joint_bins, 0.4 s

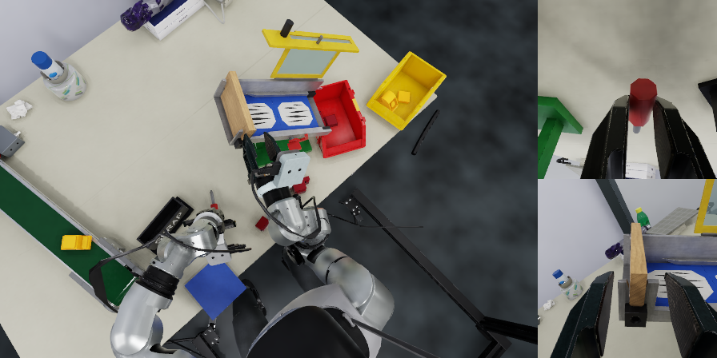R joints -47 -1 -17 -50 64 66 -81, 332 -153 261, 95 -31 0, -28 -85 -46, 37. L joints -88 38 -78 4 45 -40 -50, 309 -7 54, 33 -24 -91, 40 91 -10, 16. Camera 136 -33 823, 21 -16 -96, -60 -80 0

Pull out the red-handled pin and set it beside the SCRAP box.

125 138 123 126 118 137 136 119 136 123 121 134 146 131 133 0
